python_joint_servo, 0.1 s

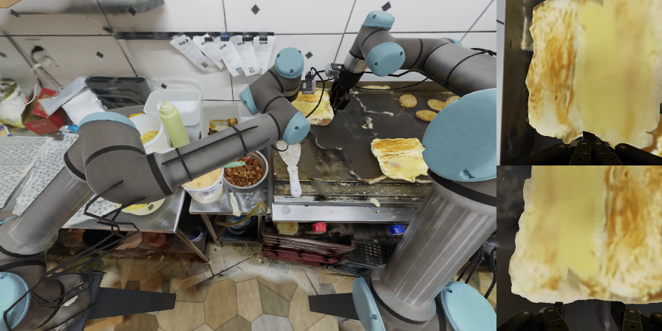R joints 88 -64 77 -104 -85 90, 673 -378 39, 0 8 -100, 100 -4 0, 55. L joints 31 -31 31 -115 -70 -140, 682 -192 42, 49 -15 -86, -86 4 -50, 0. Camera 15 -45 594, 55 1 -83, 1 -100 0
right.servo_j([1.537, -1.109, 1.348, -1.807, -1.490, 1.573])
right.gripper.move(0.055)
left.servo_j([0.540, -0.538, 0.549, -2.005, -1.217, -2.446])
left.gripper.move(0.000)

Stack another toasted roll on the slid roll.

right.servo_j([1.514, -1.120, 1.355, -1.800, -1.487, 1.547])
left.servo_j([0.546, -0.573, 0.610, -2.034, -1.223, -2.439])
